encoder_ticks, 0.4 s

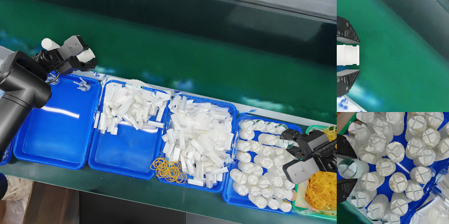R joints -7 -90 23 -72 8 -42 70, 345 -589 136, 0 0 -100, 89 46 -1, 38. L joints -71 11 -83 -31 27 30 -36, 675 109 28, 38 -23 -89, -85 -47 -24, 51. Camera 424 -180 920, 3 -1 -100, -1 -100 1
1965,1021,2311,1230,2135,1565,2842,38,1235,2168,1100,1695,2357,2393,1638,51

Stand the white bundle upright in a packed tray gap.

1965,1030,2311,1233,2145,1565,2840,53,1237,2156,1099,1725,2352,2380,1638,24
